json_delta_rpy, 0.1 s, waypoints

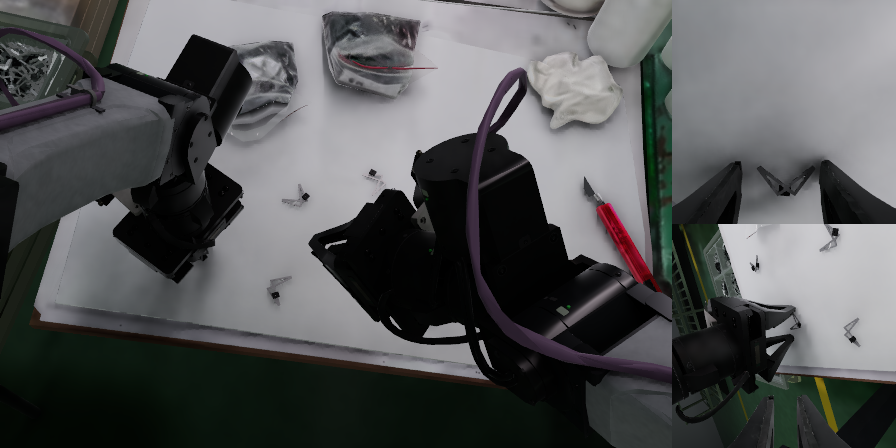R 241 -20 146, 42 63 -65, -37 -54 -76, 11. L 295 110 24, 3 2 -100, 80 -60 1, 40. Camera 7 3 720, 41 -5 -91, -2 -100 4

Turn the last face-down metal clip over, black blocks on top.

{"right": {"position": {"x": 1.7, "y": 0.1, "z": 2.2}, "rotation": {"roll": -0.4, "pitch": -0.2, "yaw": 0.0}, "grip": 0.11}, "left": {"position": {"x": 2.6, "y": -2.4, "z": -3.6}, "rotation": {"roll": -0.2, "pitch": 0.4, "yaw": -0.1}, "grip": 0.33}}
